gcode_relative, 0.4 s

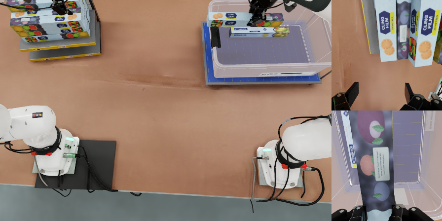R 542 -334 297, -2 24 -97, -100 -5 1, 37. L 535 442 345, 19 -26 -95, 98 10 17, 80. Camera -196 -1 1142, 33 1 -94, 5 -100 0

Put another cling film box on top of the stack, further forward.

T1 G91 G1 X-16.2 Y44.3 Z-2.0 A0.4 B0.1 C0.1 S0.0
T2 G91 G1 X-12.1 Y-46.9 Z-0.2 A-0.1 B1.1 C-1.1 S79.8
